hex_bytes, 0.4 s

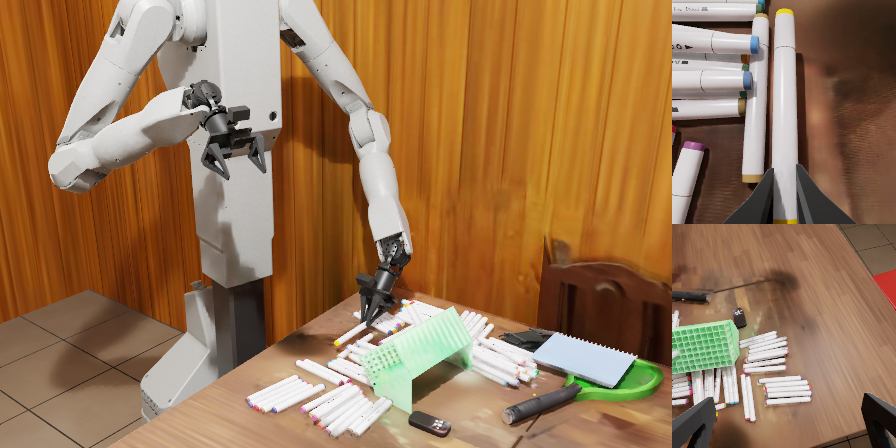R -198 398 1427, 49 63 -61, -79 2 -62, 89. L 81 880 1639, -42 73 -54, -79 0 61, 13. Base. Head 8 66. Camera 920, 0 34 94, 100 0 0

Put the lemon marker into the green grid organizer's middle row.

80080080080080080001F7F17F35D89168AB4EDFFF800800800800800
